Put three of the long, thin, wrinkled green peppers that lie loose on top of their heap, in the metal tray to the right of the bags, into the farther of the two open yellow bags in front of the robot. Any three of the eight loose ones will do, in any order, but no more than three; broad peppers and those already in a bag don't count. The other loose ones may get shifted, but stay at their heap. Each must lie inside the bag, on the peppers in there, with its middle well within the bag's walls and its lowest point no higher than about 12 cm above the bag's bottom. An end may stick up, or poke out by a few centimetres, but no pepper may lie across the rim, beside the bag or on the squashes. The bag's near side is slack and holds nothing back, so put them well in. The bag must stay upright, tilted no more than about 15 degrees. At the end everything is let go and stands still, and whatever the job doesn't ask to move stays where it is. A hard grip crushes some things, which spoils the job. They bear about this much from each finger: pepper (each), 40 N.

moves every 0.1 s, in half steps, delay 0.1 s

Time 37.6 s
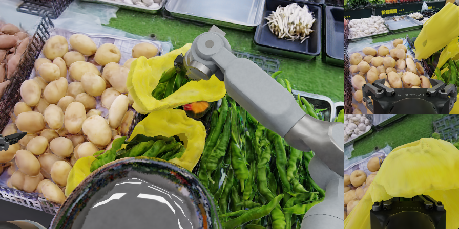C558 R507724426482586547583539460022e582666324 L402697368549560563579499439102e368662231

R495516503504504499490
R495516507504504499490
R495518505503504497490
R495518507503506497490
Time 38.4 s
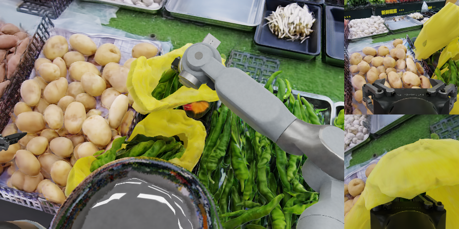C558 R506729430487583553580541456022e580669324 L402697368549560563579499439102e368662231

hold
hold
hold
hold
R500502498500500500516
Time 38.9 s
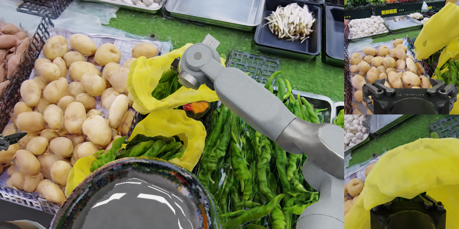C558 R506729430487584553580540456022e580668324 L402697368549560563579499439102e368662231

R498502498500500500516
R498500498500500500512
R498500498
hold
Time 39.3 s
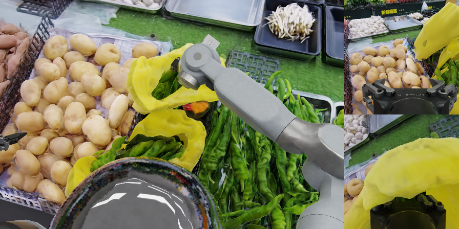C558 R506730430488584553580540456036e580668324 L402697368549560563579499439102e368662231

hold
hold
R502482481
R504462462
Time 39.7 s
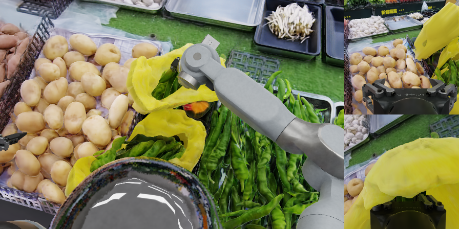C558 R506729429488584553580540456036e581667324 L402697368549560563579499439102e368662231

R506434443
R505418429
R505410423
R505408421
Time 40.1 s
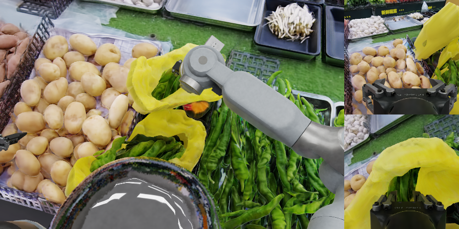C558 R508718416488584553580539455036e588664321 L402697368549560563579499439102e368662231

R520408426505498497500
R533408429508496492500e556442473
R550418440511496487500e559434468
R563426451515496484500
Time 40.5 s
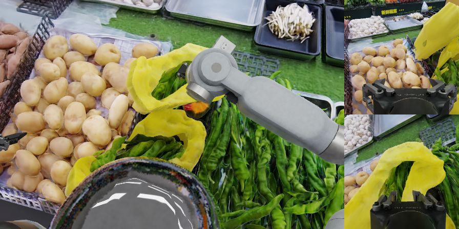C558 R513700401490583555582538457036e598656316 L402697368549560563579499439102e368662231

R561446462513496485500
R557456471511496485500e545446461
R556458475511496485500e543440462
R560456476511496483500
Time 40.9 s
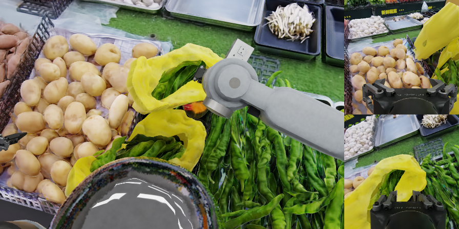C558 R524690394497578562587533463036e607646309 L402697368549560563579499439102e368662231

R558458475511496485500
R558458475513496485500
R556462475511498485500e534450449
R551464478509498486500e530444450
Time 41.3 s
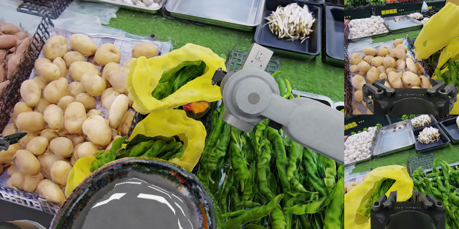C558 R535682389503573568591526467036e615640301 L402697368549560563579499439102e368662231

R532476489506498492500
R511492495
hold
hold
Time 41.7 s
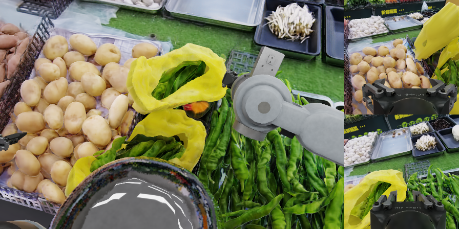C558 R540678387506571570592523469036e618634295 L402697368549560563579499439102e368662231

hold
hold
hold
hold
